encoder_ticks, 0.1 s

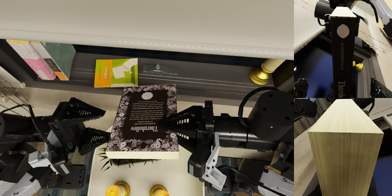R joints 58 41 47 -20 -25 -73, 86 -37 331, 11 97 -21, 42 15 90, 24. L joints -29 24 19 21 58 51, 92 93 313, 3 -99 14, -42 -14 -89, 73. Camera -22 -2 708, 42 1 -91, 2 -100 0
2708,2509,2587,1815,1760,1222,24,1720,2325,2264,2286,2710,2631,73

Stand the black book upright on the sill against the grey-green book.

2708,2509,2587,1815,1760,1222,6,1544,2413,2310,2255,2503,2721,61
